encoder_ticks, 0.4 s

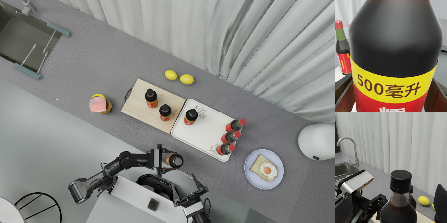R joints 47 56 -82 7 28 -4, 194 -64 435, 65 76 1, 76 -65 -1, 80. L joints -32 70 -73 -61 38 62, 252 -4 303, 42 -87 -25, -91 -42 -3, 64. Camera 228 19 1418, 19 9 -98, 43 -90 0
2578,2682,1112,2129,2369,2001,80,1685,2844,1219,1360,2483,2750,64

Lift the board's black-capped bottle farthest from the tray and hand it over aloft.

2578,2682,1112,2129,2369,2001,79,1685,2830,1212,1316,2484,2757,23
